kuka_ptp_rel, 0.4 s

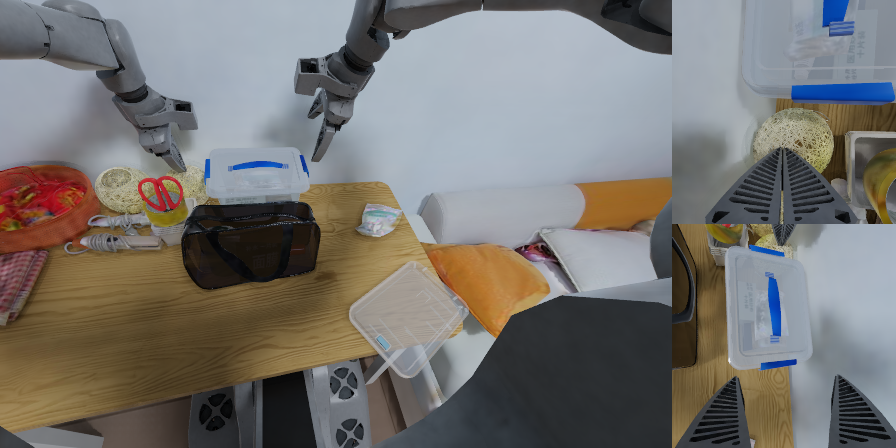R joints 45 -43 -119 -101 45 -43 35, 507 -122 264, 40 19 -90, 91 -4 40, 119. L joints -22 24 120 -45 -36 17 -55, 576 232 121, 24 -8 -97, -97 -9 -24, 0. Base. Head -15 49. Camera -115 9 633, 64 -24 -73, -21 -97 13

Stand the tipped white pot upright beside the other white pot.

R: GRIP(120.0)
L: PTP_REL {A1 -0.67, A2 2.00, A3 0.42, A4 -1.91, A5 0.11, A6 -0.42, A7 0.36}
